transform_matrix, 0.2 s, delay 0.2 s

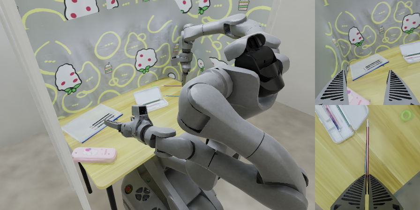R 553 -368 96, 0 0 -100, 76 -65 0, 5. L 370 254 204, 94 -2 -34, -12 -95 -28, 119. Camera -276 568 765, 63 -53 -56, -64 -77 0
right matrix: 0.653 0.758 0.000 0.553 0.758 -0.653 0.002 -0.368 0.002 -0.001 -1.000 0.096; gripper: 0.005
left matrix: 0.317 -0.117 0.941 0.370 -0.301 -0.954 -0.018 0.254 0.899 -0.277 -0.338 0.204; gripper: 0.119

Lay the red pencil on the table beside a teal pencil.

right matrix: 0.692 0.722 -0.010 0.543 0.722 -0.692 0.002 -0.395 -0.005 -0.008 -1.000 0.031; gripper: 0.001
